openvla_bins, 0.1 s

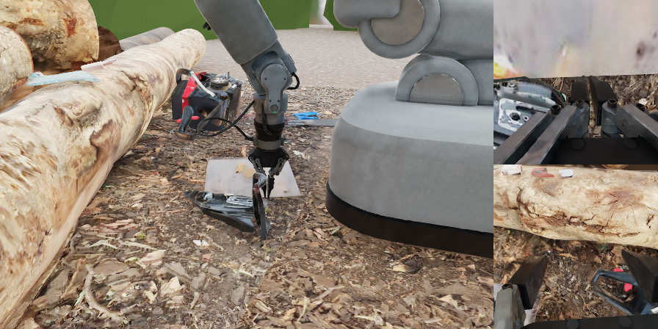R -120 -413 1337, -74 67 3, -27 -33 91, 79. L 47 73 1045, -2 91 42, 100 -2 9, 5. Camera 444, 0 -94 -34

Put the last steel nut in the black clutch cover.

128 128 128 128 128 128 198 128 127 130 128 128 128 12
